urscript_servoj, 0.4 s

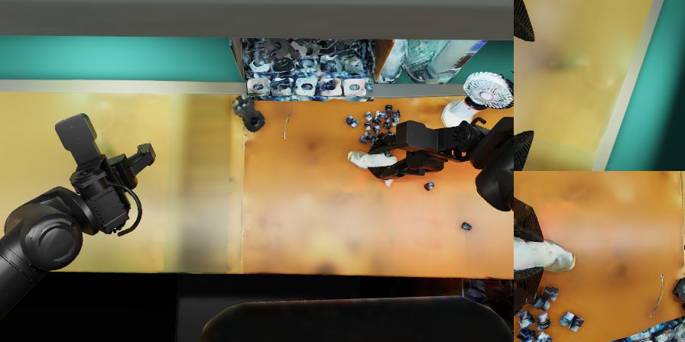R joints -25 -40 54 -62 -1 -4 49, 375 -216 18, 3 53 -85, 100 -7 -1, 30. L joints 11 54 -26 -114 87 15 59, 357 329 114, 48 21 -85, 39 -92 0, 95. Camera 165 42 988, 19 0 -98, 1 -100 0
servoj([-0.4383, -0.7036, 0.9421, -1.0842, -0.0116, -0.0662, 0.8517]) # right
rq_move(173) # right
servoj([0.1913, 0.9351, -0.4465, -1.9941, 1.5168, 0.2629, 1.0298]) # left
rq_move(0) # left

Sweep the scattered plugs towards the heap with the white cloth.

servoj([-0.3744, -0.7897, 0.8823, -1.2840, -0.0930, 0.1158, 0.8029]) # right
rq_move(255) # right
